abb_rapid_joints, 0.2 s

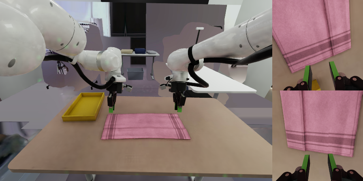R joints 21 20 -2 -100 8 100 -72, 517 -207 91, -34 1 -94, 94 -1 -34, 40. L joints -35 20 16 -100 -8 102 78, 514 191 90, -32 6 -95, -95 3 32, 40. Camera -45 64 498, 89 -2 -45, -2 -100 2
T_ROB_R: MoveAbsJ [20.9,20.1,-2.2,-99.5,7.7,100.3,-71.8], vmax, fine, tool0;
T_ROB_R: g_MoveTo 39.6;
T_ROB_L: MoveAbsJ [-34.8,20.5,15.6,-99.8,-8.0,101.5,78.0], vmax, fine, tool0;
T_ROB_L: g_MoveTo 39.6;

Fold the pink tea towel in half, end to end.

T_ROB_R: MoveAbsJ [22.5,16.1,-3.0,-106.7,3.2,116.9,-69.6], vmax, fine, tool0;
T_ROB_R: g_MoveTo 40.3;
T_ROB_L: MoveAbsJ [-35.5,17.3,16.3,-105.5,-5.9,117.4,76.6], vmax, fine, tool0;
T_ROB_L: g_MoveTo 40.2;
